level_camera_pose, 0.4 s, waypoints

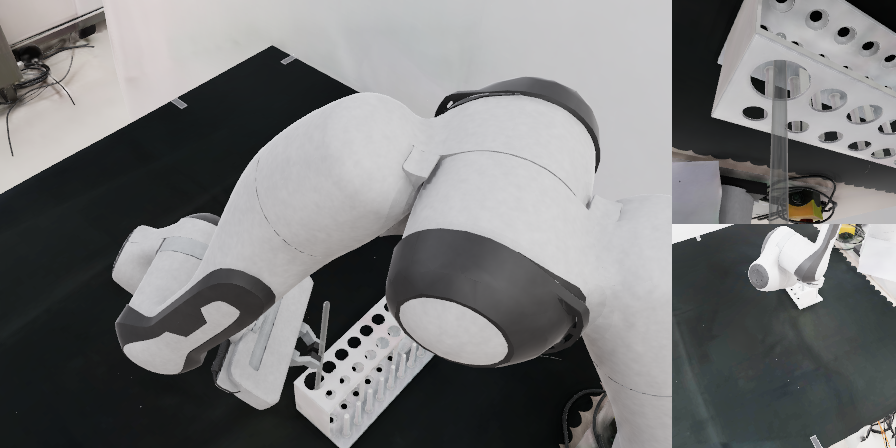R -27 741 428, 81 56 -17, 21 0 98, 7. Camera 907, 0 74 67, 100 0 0
R493685357581556483521500598007

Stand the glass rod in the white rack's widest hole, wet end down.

R493691357581556482521500598001
